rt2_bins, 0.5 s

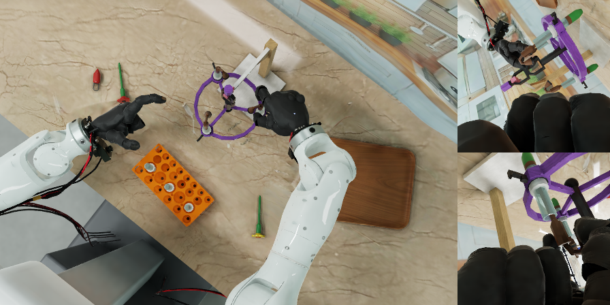R 578 -45 176, -35 61 -71, -86 -50 0, 28, tips -30 -116 187, -11 -156 200, -24 -119 109, -11 -114 98, 0 -120 88. L 385 107 205, 18 -98 0, 98 18 -10, 91, tips -92 97 192, -78 211 189, -32 128 106, -16 126 95, -5 130 83. Camera 352 -123 1292, 9 6 -99, 61 -79 0

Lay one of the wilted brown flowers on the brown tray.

0 128 128 128 128 128 129 255 134 123 126 132 137 122 128 128 128 128 128 128 128 128 128 128 128 128 128 128 128 0 128 128 128 128 128 128 128 128 128 128 128 128 128 128 128
